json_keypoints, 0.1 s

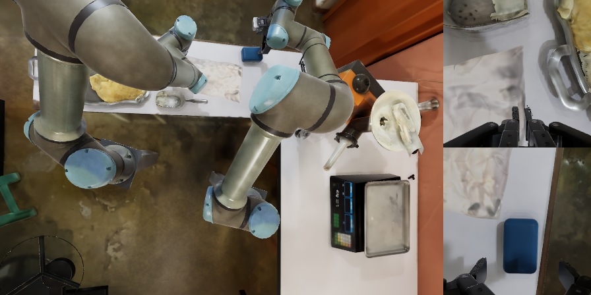R 745 -124 139, 0 1 -100, 91 41 0, 87. L 515 236 58, -8 19 -98, 4 98 19, 8. Camera 137 41 1051, 7 -16 -98, 32 -93 18
{"right": {"points": [745.0, -124.7, 259.1, 696.1, -145.9, 139.0, 794.0, -102.1, 139.3]}, "left": {"points": [524.5, 213.3, 175.5, 515.2, 250.3, 60.8, 514.2, 222.5, 55.5]}}

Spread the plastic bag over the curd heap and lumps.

{"right": {"points": [745.1, -124.5, 259.1, 696.0, -145.7, 139.0, 794.3, -101.8, 139.3]}, "left": {"points": [527.9, 204.0, 185.0, 516.4, 247.7, 73.4, 515.5, 228.2, 67.7]}}
